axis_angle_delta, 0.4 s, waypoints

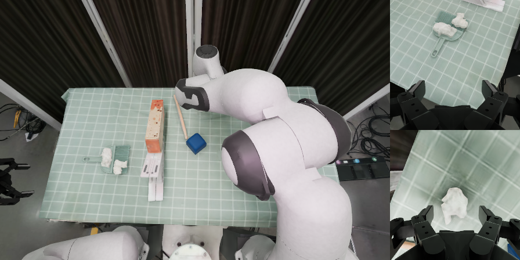R 599 -7 45, 0 0 -100, -84 -54 0, 69. L 195 554 179, 23 -44 -87, -89 -46 0, 85. Camera 110 1 915, 38 2 -93, 6 -100 1

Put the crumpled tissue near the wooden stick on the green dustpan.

right position: 0.3 0.1 -2.4; rotation: -0.10 -0.07 -0.99 3.0; gripper: 6.9
left position: 0.0 0.0 0.0; gripper: 8.5
